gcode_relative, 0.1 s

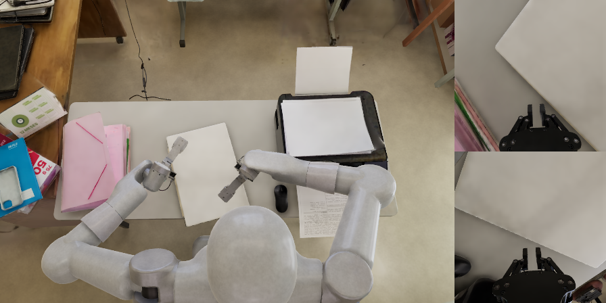R 387 -7 66, 15 11 -98, 60 78 18, 14. L 405 295 56, 38 5 -92, -45 -86 -24, 13. Camera 28 41 1328, 34 1 -94, 1 -100 -1

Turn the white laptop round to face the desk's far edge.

T1 G91 G1 X-23.5 Y1.8 Z-1.4 A0.9 B2.4 C-3.0 S15.0
T2 G91 G1 X22.6 Y-2.3 Z0.6 A1.0 B1.8 C-4.0 S14.9
